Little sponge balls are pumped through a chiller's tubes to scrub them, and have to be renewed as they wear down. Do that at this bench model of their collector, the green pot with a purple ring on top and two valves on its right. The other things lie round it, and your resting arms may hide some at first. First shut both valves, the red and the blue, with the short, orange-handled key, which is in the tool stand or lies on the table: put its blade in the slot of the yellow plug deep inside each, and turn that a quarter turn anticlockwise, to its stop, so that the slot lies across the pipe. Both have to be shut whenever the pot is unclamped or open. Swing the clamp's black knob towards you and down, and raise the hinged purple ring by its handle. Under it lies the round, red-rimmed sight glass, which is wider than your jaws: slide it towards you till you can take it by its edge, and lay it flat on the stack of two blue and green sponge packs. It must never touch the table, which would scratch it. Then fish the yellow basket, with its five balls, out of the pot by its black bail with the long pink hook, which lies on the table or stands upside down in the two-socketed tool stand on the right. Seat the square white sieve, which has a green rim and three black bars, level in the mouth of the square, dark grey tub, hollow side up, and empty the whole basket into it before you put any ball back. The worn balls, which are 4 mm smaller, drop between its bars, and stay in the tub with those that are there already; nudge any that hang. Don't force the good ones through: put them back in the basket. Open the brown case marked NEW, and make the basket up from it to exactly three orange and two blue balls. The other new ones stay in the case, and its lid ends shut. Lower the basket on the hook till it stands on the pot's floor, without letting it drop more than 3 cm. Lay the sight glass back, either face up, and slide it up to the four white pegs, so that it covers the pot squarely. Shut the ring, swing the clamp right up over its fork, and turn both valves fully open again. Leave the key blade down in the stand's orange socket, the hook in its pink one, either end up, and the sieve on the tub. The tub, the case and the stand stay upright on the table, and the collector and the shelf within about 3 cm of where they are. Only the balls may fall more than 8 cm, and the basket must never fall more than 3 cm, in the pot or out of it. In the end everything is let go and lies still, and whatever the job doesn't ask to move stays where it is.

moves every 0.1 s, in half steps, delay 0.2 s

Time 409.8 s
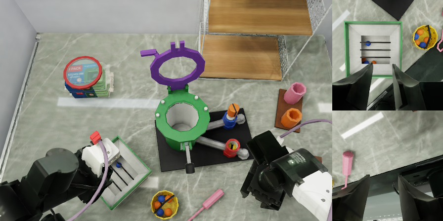C565 R548697275503600503584499446045 L456665285551571548569499427031

R391484515491548515500
R397488517495544514500
R407490518495540512500
R423490517499534512500
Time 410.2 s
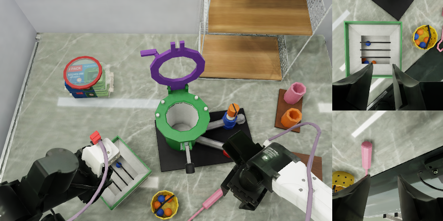C565 R537697275500600497575498434045 L456665285551571548569499427031

R447496512499526508500
R464502506500520506500
R476506504498514504500
R482510499498510502500
